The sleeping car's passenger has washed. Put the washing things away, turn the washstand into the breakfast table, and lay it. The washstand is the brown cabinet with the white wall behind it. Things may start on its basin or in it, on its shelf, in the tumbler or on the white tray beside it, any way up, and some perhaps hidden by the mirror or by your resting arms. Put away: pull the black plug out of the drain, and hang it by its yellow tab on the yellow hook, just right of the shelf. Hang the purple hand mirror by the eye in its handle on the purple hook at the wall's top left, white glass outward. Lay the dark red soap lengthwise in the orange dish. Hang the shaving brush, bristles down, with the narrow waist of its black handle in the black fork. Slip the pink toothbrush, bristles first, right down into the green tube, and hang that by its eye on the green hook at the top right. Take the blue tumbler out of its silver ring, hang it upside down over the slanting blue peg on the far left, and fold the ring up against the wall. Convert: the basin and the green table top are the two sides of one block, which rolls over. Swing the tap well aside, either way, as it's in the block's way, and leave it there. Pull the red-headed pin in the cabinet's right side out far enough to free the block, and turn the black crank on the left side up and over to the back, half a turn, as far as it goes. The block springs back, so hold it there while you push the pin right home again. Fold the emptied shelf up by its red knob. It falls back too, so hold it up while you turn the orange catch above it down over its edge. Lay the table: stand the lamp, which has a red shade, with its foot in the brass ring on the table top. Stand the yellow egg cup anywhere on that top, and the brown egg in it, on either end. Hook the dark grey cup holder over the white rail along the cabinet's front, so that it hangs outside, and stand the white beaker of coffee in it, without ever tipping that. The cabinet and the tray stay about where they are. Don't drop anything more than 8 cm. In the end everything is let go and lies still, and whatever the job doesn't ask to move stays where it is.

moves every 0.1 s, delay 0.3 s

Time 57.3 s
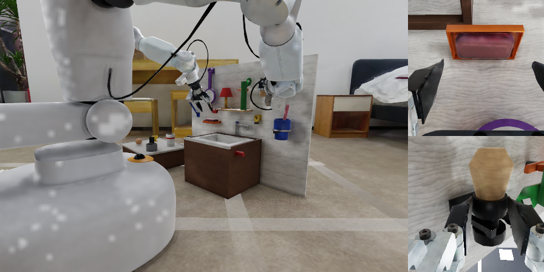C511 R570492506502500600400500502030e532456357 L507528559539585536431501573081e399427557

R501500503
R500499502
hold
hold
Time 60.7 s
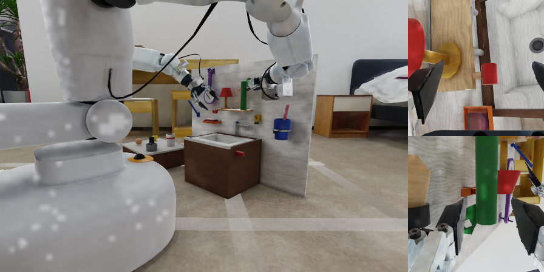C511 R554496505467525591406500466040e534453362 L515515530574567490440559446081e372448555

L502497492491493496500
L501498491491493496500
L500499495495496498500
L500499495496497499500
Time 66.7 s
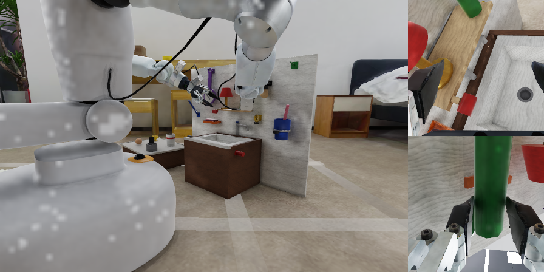C511 R549491518511500599401500511029e529463357 L521512519584553492465544417078e371457553

R508498463 L526499478500500500494
R508498463 L527499480500500500491
R508498463 L527499478500500500494
R507497464 L527500481500499500491
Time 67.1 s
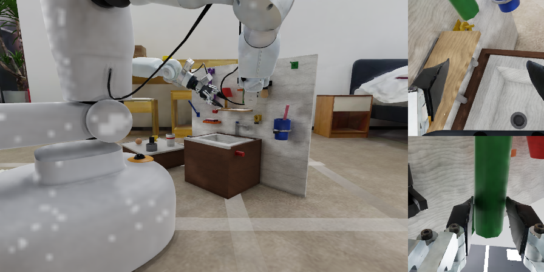C511 R551487506510499599401500510029e527458349 L531512510584553492465544417070e384463553

R508498464 L526500479500500500494e535501496
R508498463 L526500479500500500491e536497496
R508498463 L526501479500500500494
R507499463e484485478 L526502479500500501492
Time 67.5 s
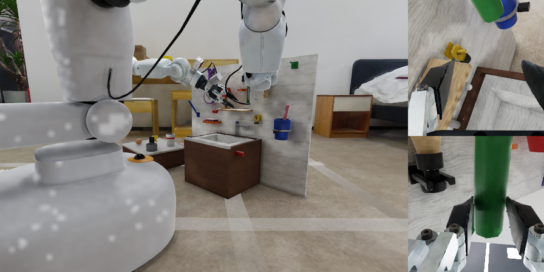C511 R554486492510499599401500510029e522451339 L542512501585553492465543417060e398467551

R507499463e484485479 L526501480500500501494
R508498463 L527499480500500500491e535494491
R508498464 L527500480500500500494e535490491
R508499464 L526501480501500500491
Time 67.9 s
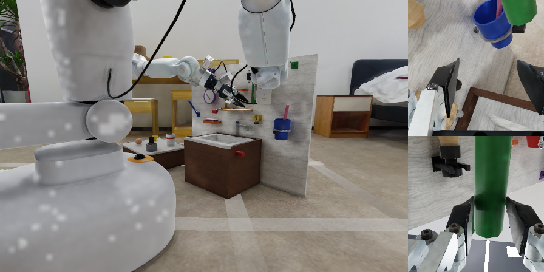C511 R556485478510499599401500510029e517444330 L552512492584553491464543417051e412467548

R508500463 L526502479501500500494
R509500462 L526502480501500501491e533491486
R509500462 L526501480500499501494e534487486
R510500462 L527500481501500500491
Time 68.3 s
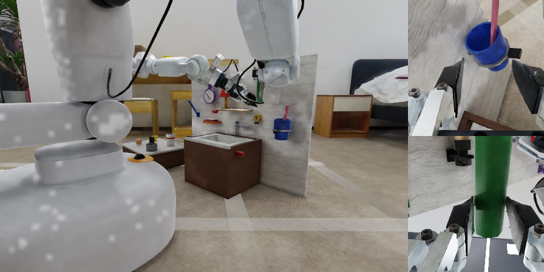C511 R558484465510499599401500510029e511437324 L563512483585552491464543417042e425466543

R510501462 L526502480501500500494
R509501462 L516501490
R509500462 L506501498e510483499
R508500465 L501501503e507478504
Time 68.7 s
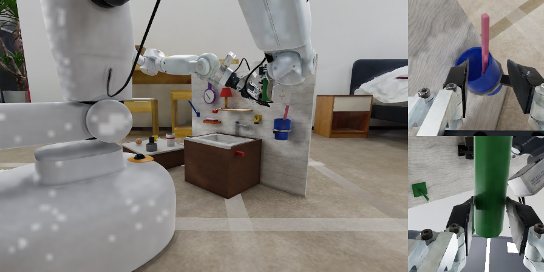C511 R560483452510499599401500510029e507431321 L572512475584553491464543417034e435463538

R508500470 L501500502
R506501476
R505501485 Le505486501
R505499488 Le506481502
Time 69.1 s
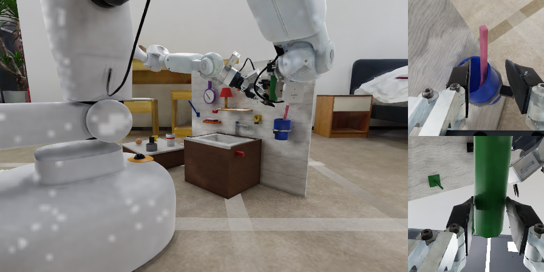C511 R562482439510499599401500510029e504425319 L575512473585553492465543417032e440459536

R504497487 L501499502
R505498486
R505498488
R504498490 Le505483501
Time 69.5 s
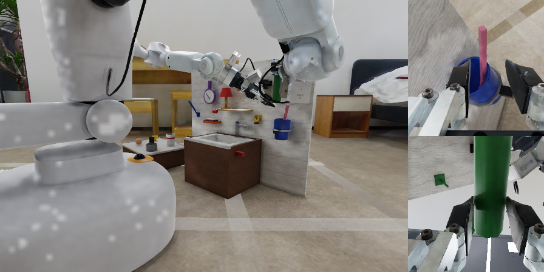C511 R563483434510499599401499510029e502423318 L575512473584553492465544417032e441455536

R504499490 Le505481501
R503499490
R504498491
R503498494
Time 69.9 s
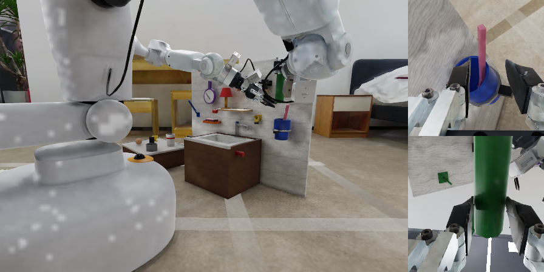C511 R564483430510500599401500510029e500423317 L575512473584553492465543417032e442453537

R503499496 Le502491500
R502499497 Le502491500
R502499498
R502499498
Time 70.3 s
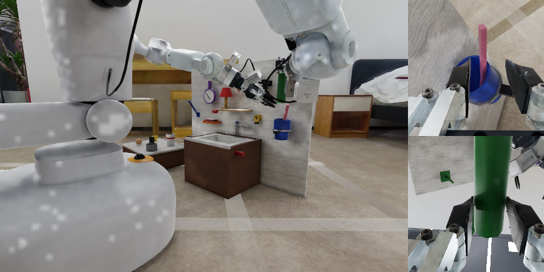C511 R564483428511500599401500511029e500423316 L575512473584553492465543417032e443451537

R502499498
R502499498
hold
hold
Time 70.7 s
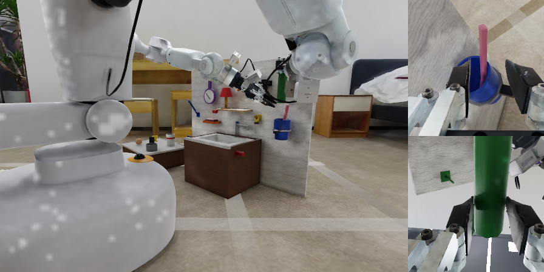C511 R564482428511499599401500511029e499423316 L575512473584553492465544417032e443450537

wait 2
L500500503498506497500
L501500505496513495500
L501503515496513495500
L502501514496513494500
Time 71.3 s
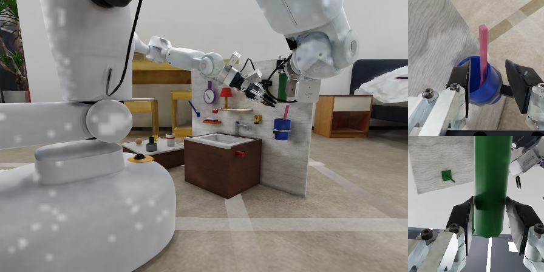C511 R565482427511499599401500511029e499423316 L575511471585551487462543418032e442449538

L501502512496514494500
L501504513496513494500
L501505513496513495500e492516502
L501505513496513495500e495518499
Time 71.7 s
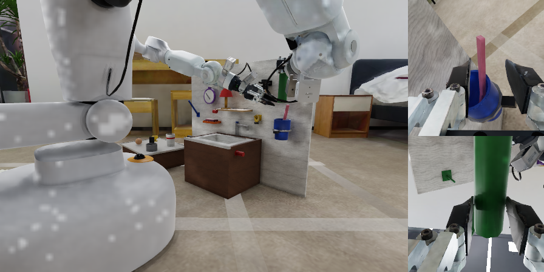C511 R565482427511499599401500511029e499423316 L575510474584542467450542424032e437449541

L503502512497506497500
L503503509
hold
hold
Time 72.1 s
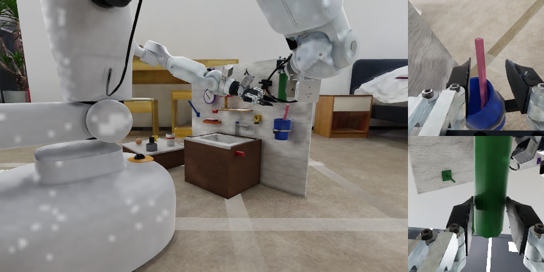C511 R565482427511499599401500511029e499423316 L575511478580533449439542432032e435453542

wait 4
L498505501501493502500
L496510501502487503500
L492511494501488504500
L492511493500490504500
L495508496500491503500
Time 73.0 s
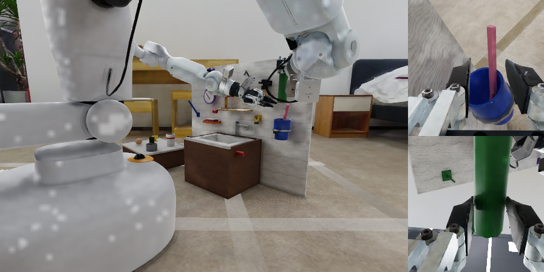C511 R565482427511499599401500511029e499423316 L576513480583535456444542428032e434454542

L496504497500496502500
L497504496500496502500
L498506499501493502500e498511497
L496506495501492502500e499514496
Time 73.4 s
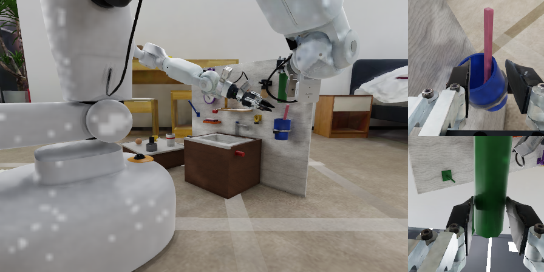C511 R565482427511499599401500511029e499423316 L574517479586540469453540421032e433456542

L496505495500493502500
L498501495
L499500497
hold
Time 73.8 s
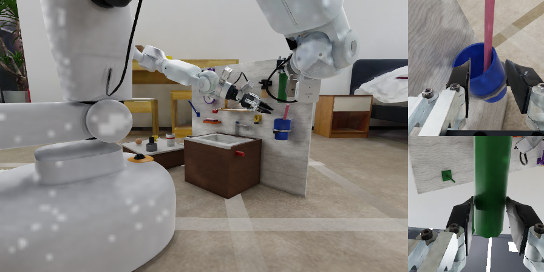C511 R565482427511499599401500511029e499423316 L573519480588542479461540417032e433459541

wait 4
L510506498
L517511496499499500500
L517511498
L514509501
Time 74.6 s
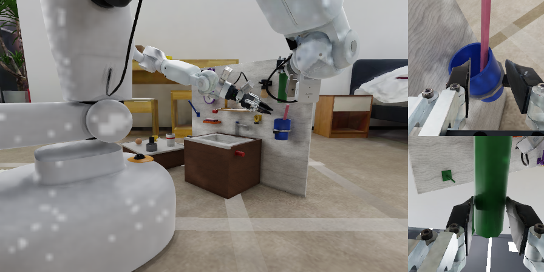C511 R565482427511499599401500511029e499423316 L574520478588543480462540417032e434460540

L513507501
L512506500e505510491
L508504500e502510493
L507504501
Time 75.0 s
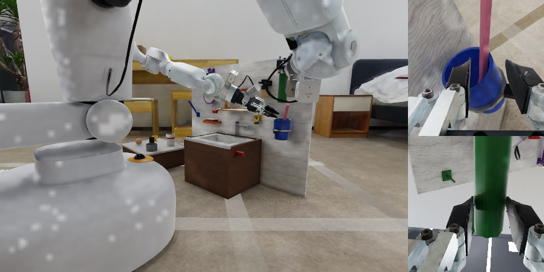C511 R565482427511499599401500511029e499423316 L580523477588543480462539416032e438463536

L507503501
L507503500
L507503500
L507504500
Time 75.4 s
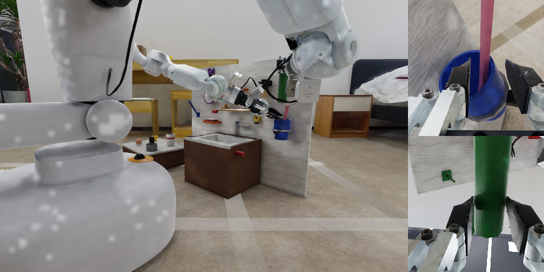C511 R565482427511499599401500511029e499423316 L583525476588543480462539416032e440465533

L505502501500500499468
L502501502500499499468
L501501502500499500479
L500502501500500500493
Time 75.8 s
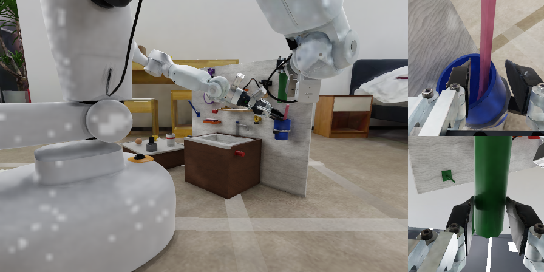C511 R565482427511499599401500511029e499423316 L585526476588542480462539416022e442466532

L500501501500500500493
L500501501500500500493
hold
hold
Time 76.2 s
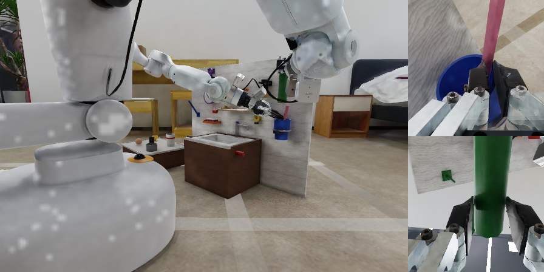C511 R565482427511499599401500511029e499423316 L586526476589542480463539416008e442466532

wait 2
R492503511496501501490 L500487499
R484506522493503501490 L501474497
R476503530493503502490 L503463496
R474504530493503502490 L503461495
R475503530493503502490 L502463495
R475504530493503502490 L501463494e498494504
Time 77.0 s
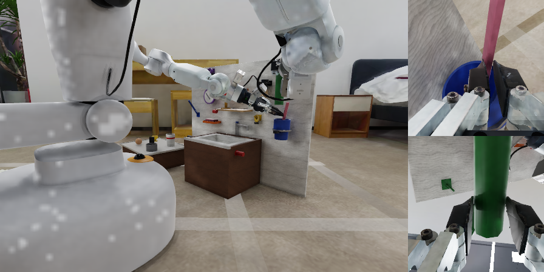C511 R562484432515507599401500515029e497421315 L586521476588543481463539416008e442464532

R475504530493502501490 L495465499497500500493e491498508
R474504530493502502490 L488467503493500500493
R475504530493503502490 L481475510490500501493
R474503532494502502490 L476480513488500502493
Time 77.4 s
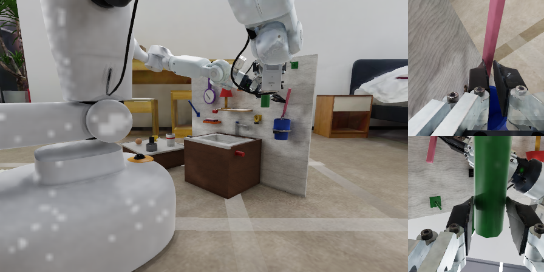C511 R554487443521518596402500521029e495419314 L586508475588543481463538415008e441460535

R473503533494502502490 L475482516487499502493
R473503532493502501490 L474483514487499502493
R472502533493502501490 L474483513487499502493
R473502533494502501490 L474483514487499501493
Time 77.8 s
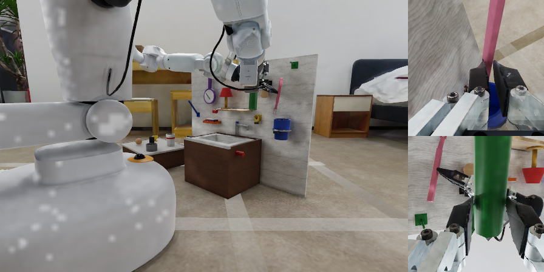C511 R546491455527531591404501529029e498421315 L577499481587542475463522410008e430460542

R472502534494502502490 L474483514487500501493
R472502533494502502490 L474483515487500502493
R472500534495501501490 L474482516487499502493e468506508
R472501534494501501490 L474483515487499502493e467507507
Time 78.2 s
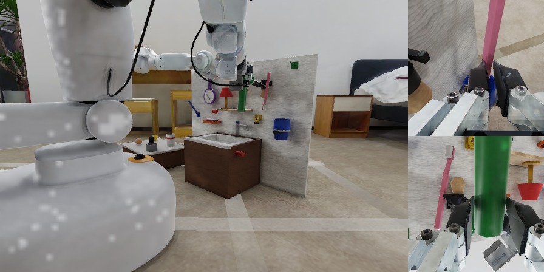C511 R539494464532541585406503534029e504428319 L567494487586540469464506407008e419461548

R472502534494501502490 L474484514487499502493
R472500535495501502490 L475483516487499502493
R473501535494502501490 L474484516487499502493
R472501535494502501490 L474484516488499502493
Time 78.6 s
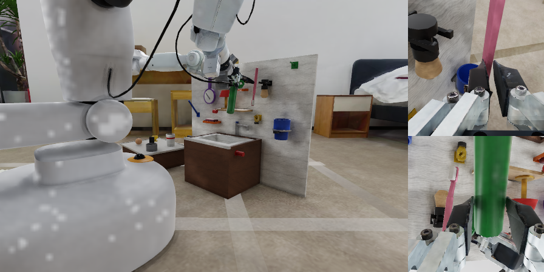C511 R529497476536553577408505539029e518444333 L555488495585536462466484407008e404462551

R472501536494501502490 L474484516488499502493
R474502535494501502490 L474483516487499502493
R484498524 L474485516487499502493
R491497511 L475485516488499502493
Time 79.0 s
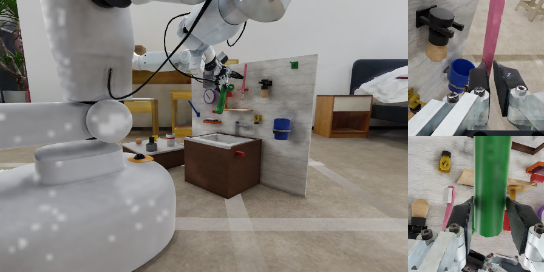C511 R521500487539562568411507544029e529458354 L545482502585531457468466412008e392461553

R499499502 L485490509493499501493
Re504491503 L487491508494499500493
Re505488503 L484490506492500501493
L484490511493499501493
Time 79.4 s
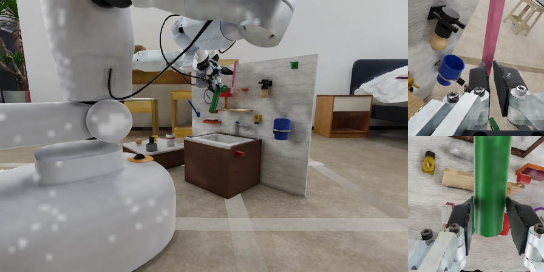C511 R517499493538564567411508544029e533463367 L536477508585527455471451418008e381459554

L491492505496500500493
L492494502496500500493
L491494502496500501493
Re504488502 L491495504496500501493
